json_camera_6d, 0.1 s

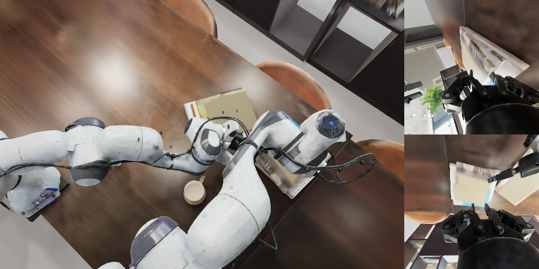R 338 28 966, 13 16 98, -77 -61 20, 34. L 250 64 1151, 89 28 36, -35 -8 93, 51. Camera 1198, 0 -31 -95
{"right": {"position": [0.338, 0.028, 0.966], "rotation": [-0.629, 0.777, -0.041, -0.766, -0.610, 0.202], "gripper": 0.034}, "left": {"position": [0.250, 0.064, 1.151], "rotation": [-0.294, 0.955, -0.029, -0.353, -0.081, 0.932], "gripper": 0.051}}

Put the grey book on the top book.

{"right": {"position": [0.338, 0.028, 0.966], "rotation": [-0.628, 0.777, -0.041, -0.767, -0.609, 0.202], "gripper": 0.034}, "left": {"position": [0.214, 0.025, 1.141], "rotation": [-0.326, 0.945, -0.018, -0.368, -0.109, 0.923], "gripper": 0.051}}
